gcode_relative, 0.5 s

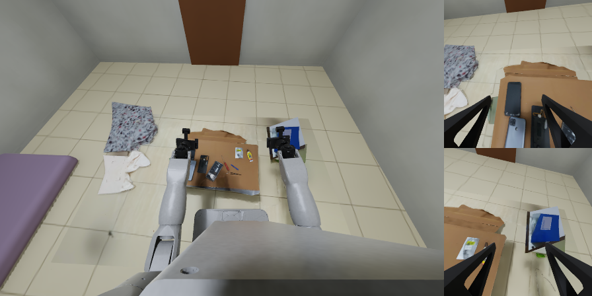R 602 -290 254, 79 -7 -60, 3 -99 16, 89. L 600 288 234, 78 6 -63, -1 -99 -11, 89. Base. Camera 160 61 958, 47 0 -89, 0 -100 0

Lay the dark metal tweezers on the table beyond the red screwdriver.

T1 G91 G1 X-16.6 Y38.0 Z-13.5 A0.1 B1.9 C7.0 S38.5
M100 (base) 0.1 0.3 0.0
